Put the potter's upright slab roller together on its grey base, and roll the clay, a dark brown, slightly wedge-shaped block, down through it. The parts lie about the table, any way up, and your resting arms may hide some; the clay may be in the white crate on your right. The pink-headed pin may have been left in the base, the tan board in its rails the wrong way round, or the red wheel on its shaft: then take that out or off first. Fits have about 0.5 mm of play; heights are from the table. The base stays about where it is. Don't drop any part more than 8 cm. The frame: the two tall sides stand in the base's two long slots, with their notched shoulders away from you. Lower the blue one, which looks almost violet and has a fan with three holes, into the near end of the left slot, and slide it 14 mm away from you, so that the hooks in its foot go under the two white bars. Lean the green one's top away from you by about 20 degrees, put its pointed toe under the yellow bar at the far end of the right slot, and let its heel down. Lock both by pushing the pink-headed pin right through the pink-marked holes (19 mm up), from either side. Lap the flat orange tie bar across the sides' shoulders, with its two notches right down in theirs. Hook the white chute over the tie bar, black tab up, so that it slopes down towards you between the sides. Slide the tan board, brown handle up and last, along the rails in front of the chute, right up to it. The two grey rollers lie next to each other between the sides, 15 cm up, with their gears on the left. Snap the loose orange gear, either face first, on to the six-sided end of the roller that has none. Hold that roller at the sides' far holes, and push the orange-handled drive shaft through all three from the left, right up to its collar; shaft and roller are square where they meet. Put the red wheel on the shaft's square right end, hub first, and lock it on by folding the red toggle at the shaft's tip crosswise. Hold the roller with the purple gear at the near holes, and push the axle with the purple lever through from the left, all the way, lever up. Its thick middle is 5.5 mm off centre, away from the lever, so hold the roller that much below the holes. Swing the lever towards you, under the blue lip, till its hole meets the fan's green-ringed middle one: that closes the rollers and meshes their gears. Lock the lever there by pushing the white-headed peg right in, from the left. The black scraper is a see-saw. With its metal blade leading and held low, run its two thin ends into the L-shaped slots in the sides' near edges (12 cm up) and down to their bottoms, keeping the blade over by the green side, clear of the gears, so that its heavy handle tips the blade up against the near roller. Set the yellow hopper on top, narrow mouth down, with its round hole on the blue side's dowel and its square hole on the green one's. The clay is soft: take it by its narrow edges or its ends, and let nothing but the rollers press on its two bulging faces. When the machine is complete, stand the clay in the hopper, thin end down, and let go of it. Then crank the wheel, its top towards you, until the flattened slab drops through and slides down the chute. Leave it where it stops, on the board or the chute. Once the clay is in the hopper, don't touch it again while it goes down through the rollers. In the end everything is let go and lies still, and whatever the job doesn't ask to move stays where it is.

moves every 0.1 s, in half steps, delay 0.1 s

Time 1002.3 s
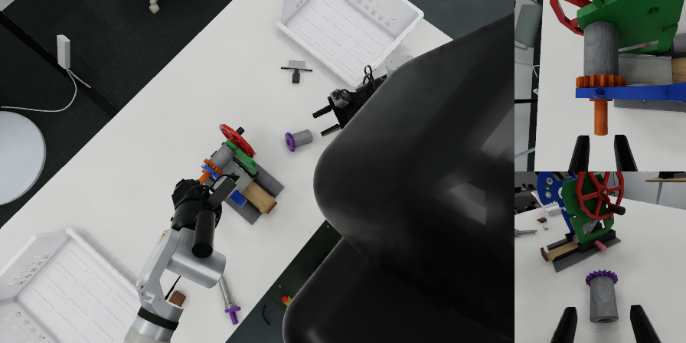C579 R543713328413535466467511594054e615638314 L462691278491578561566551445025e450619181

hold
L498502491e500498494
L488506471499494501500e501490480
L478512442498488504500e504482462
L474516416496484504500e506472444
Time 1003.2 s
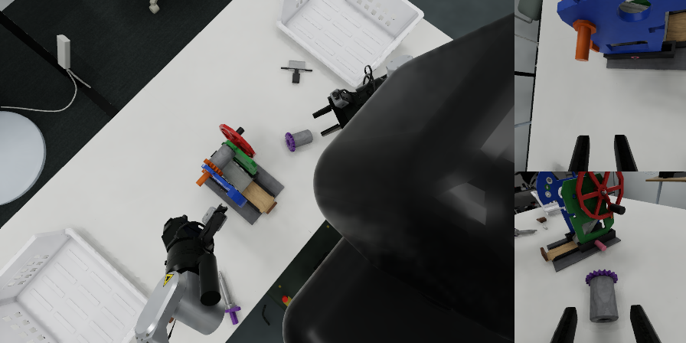C579 R543713328413535466467511594054e615638314 L454693250477579556572553455025e452607164

L513492373492488499500e516420446
L524486385493492495500e515418457
L533482396492496494500e513420470
L535480413493498493500e510426481
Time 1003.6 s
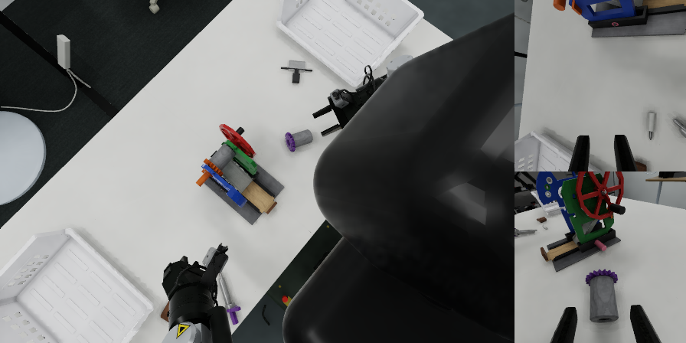C579 R543713328413535466467511594054e615638314 L457690230475582552576550458025e455594155

L535482431493498493500e508438491
L529484448495498494500e504454496
L519490470e503472497
L509498486e501488499
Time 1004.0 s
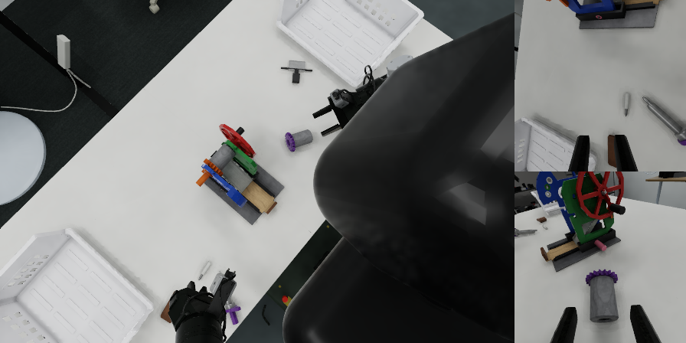C579 R543713328413535466467511594054e615638314 L463687218478584549579545458025e456583153

L504500496
hold
hold
hold
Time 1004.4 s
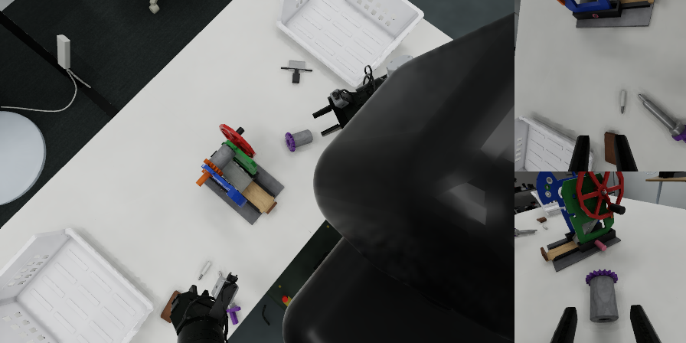C579 R543713328413535466467511594054e615638314 L464687216478585549579545458025e456582152

L499508496499496499500e500506500
L494530478497482500500e505528493
L494558457497466500500e512560487
L508580437497454500500e522586480
L527594422494446500500e535604479
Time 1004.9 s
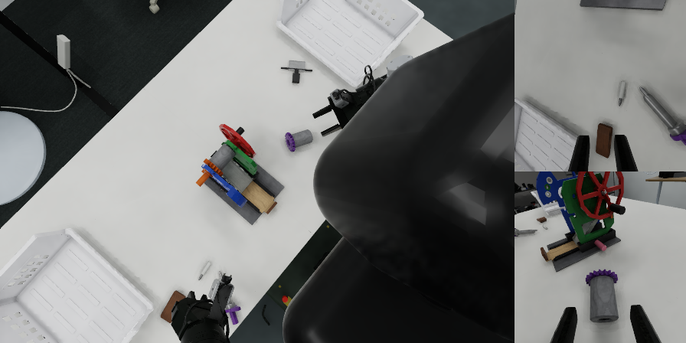C579 R543713328413535466467511594054e615638314 L462694210469585543585545472025e458590151

L553598418496446501500e548614484
L575590422497448503500e559616491
L592576435500454503500e567610497
L596556452504460504500e569596503
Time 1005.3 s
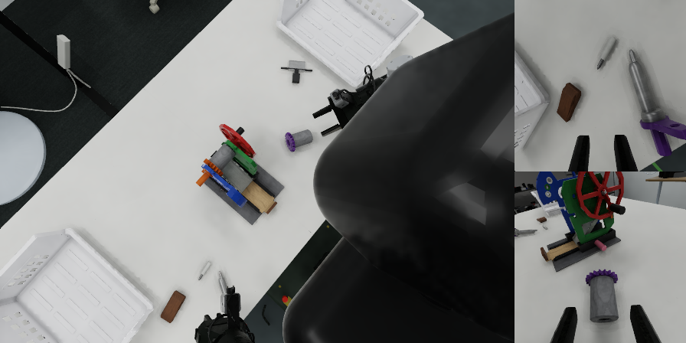C579 R543713328413535466467511594054e615638314 L471712194452584526588548506025e468611148

L593538469507468505500e566580508
L578524482505478503500e553558509
L550512493504488502500e535534506
L521504497e515514502
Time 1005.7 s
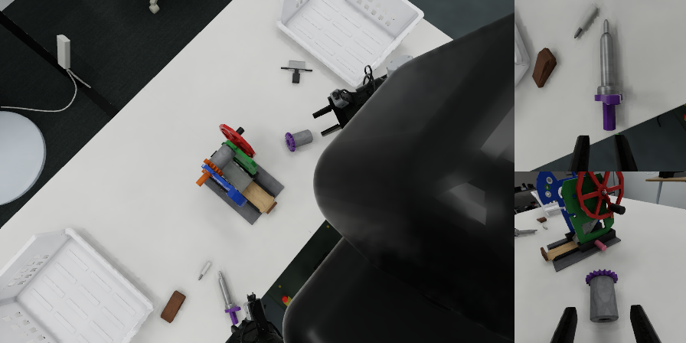C579 R543713328413535466467511594054e615638314 L487719188445581518582550526025e479626150

L506502498
hold
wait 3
R499500496501496501500e497500503
R492500485508486501500e494498508
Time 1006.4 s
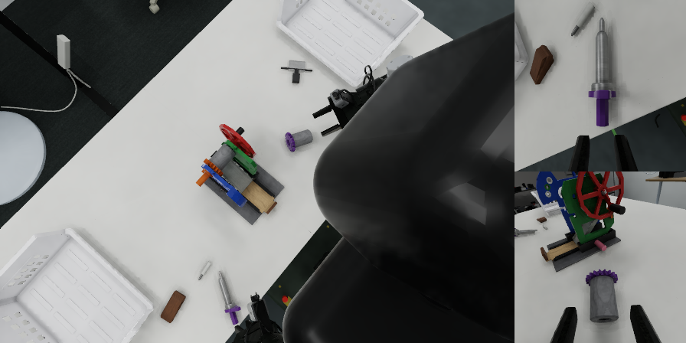C579 R543713327413535465467511594054e615638314 L488719187444581518582550527025e481627150

R483502475516472500500e491496516
R477500462525458502500e484494525
R476502455535446503500e481490530
R482504452539434505500e478488536
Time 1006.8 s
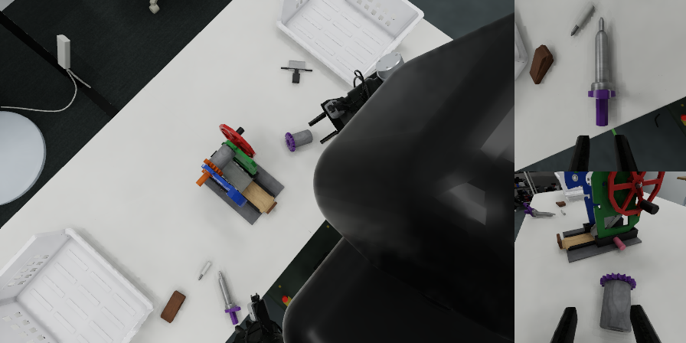C579 R541715320423542451446498584054e613637317 L488720187444581518582550527025e481627150

R487506455546426507500e474484540
R494508463550420511500e475480541
R503510473554416516500e473476542
R508510488557412519500e475472544
